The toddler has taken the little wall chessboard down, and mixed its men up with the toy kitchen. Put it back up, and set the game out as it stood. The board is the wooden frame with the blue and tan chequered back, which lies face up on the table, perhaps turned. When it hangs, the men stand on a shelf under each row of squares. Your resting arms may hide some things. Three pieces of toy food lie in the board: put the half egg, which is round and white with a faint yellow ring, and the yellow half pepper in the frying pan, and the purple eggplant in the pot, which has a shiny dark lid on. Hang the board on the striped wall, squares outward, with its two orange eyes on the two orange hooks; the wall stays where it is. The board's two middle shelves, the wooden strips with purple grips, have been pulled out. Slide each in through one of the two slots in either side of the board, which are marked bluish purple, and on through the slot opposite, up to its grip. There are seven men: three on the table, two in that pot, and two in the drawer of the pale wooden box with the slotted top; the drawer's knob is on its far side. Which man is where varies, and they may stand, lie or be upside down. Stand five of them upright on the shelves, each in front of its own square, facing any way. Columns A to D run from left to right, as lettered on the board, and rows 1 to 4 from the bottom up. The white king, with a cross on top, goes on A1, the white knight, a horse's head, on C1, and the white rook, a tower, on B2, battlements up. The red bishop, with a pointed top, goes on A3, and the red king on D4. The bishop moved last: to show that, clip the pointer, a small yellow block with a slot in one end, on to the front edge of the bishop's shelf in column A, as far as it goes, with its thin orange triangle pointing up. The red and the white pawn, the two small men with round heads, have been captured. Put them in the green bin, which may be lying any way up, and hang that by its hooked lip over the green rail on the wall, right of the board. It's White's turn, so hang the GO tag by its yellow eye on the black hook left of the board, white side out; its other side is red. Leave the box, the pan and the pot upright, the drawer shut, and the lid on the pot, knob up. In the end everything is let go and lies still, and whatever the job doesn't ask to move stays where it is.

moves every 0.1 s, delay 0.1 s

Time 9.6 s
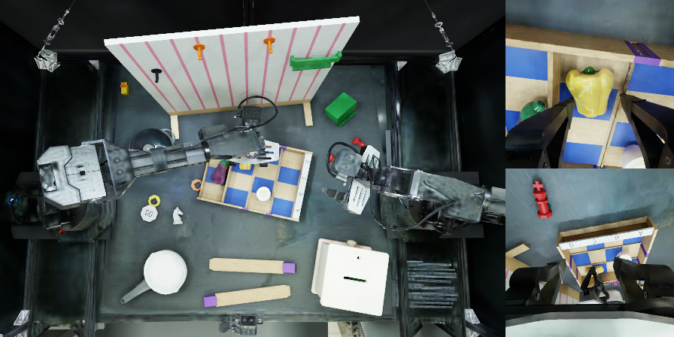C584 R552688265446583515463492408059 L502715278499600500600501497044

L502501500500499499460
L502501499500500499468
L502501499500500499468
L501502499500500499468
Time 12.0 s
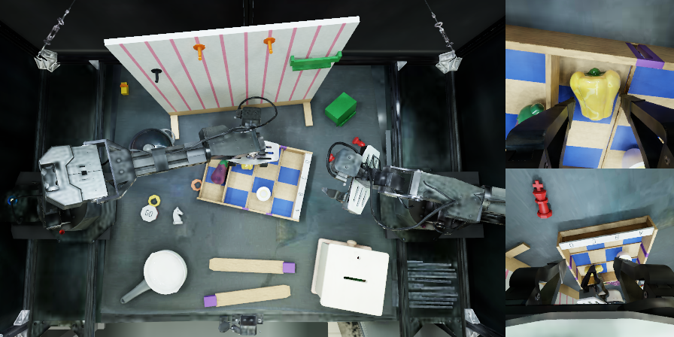C584 R552688265446583515463492408059 L502716278499600500600501497043

L502496499
L501498500
L500501501
L500503501
L499504502
L499504502500499499460
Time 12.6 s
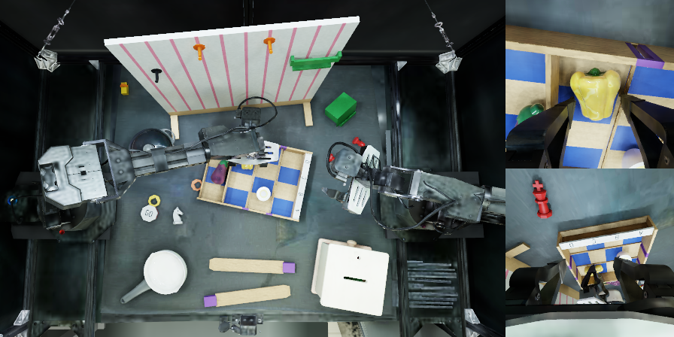C584 R552688265446583515463492408059 L502716278500600500600500497042

L500504503500499500460
L498504502500500501462
L498503502500500501462
L498504502500499501462
L498503502
L499503502
L497504502
L498504502
L498504501
L497504502
L498504502
L498504502
L498503502
L498503502
L498504502
L498504502
L498503502
L498490502
L497477502
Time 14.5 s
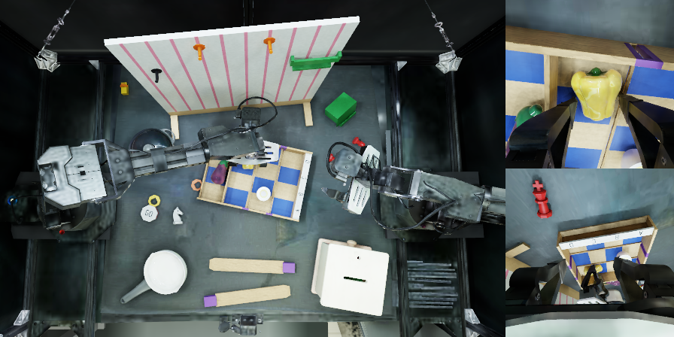C584 R552688265446583515463492408059 L502716278500600500600500497039

L495463495
L497450489
L495453478501501496490
L492462468501502496490
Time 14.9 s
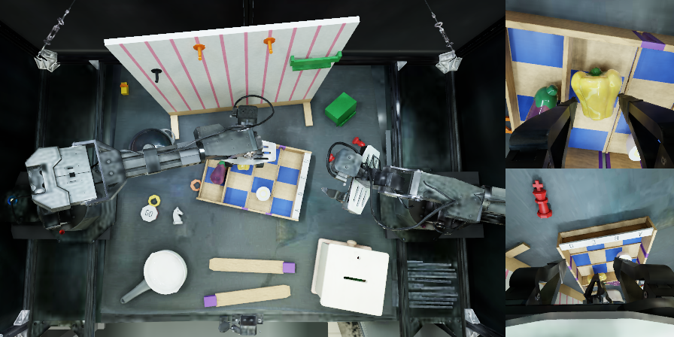C584 R552688265446583515463492408059 L499706275497600500600503498039

L487472462500502497490
L490481473
L489483474
L486482471500501498490
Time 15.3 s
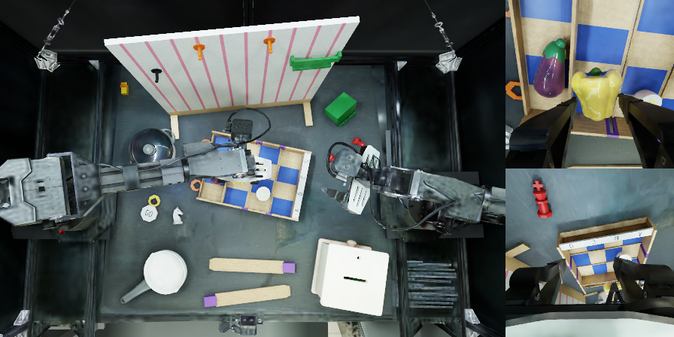C584 R552688265446583515463492408059 L495701265498600500600502497039

L483480465
L488484472
L488485473500502498490
L484486472
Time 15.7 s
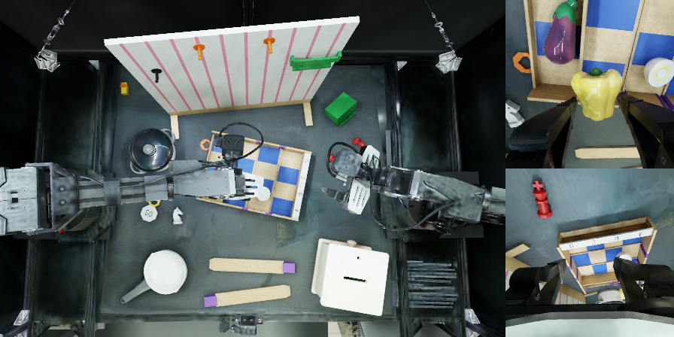C584 R552688265446583515463492408059 L490697255499600500600501495039

L481484465
L487487473
L486489474500502499490
L482489472
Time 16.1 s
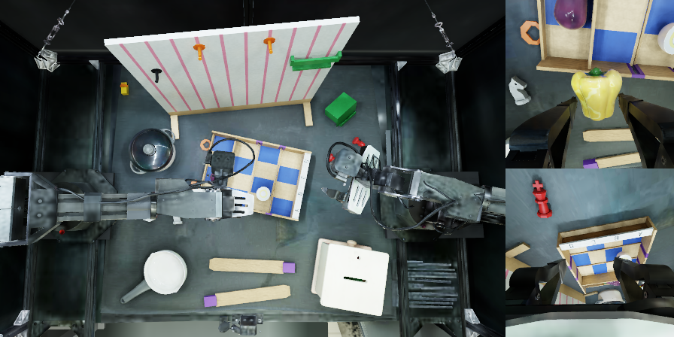C584 R552688265446583515463492408059 L485693246499600500600501494039

L478488465500502499490
L484491473
L483493475
L479494474500501500490
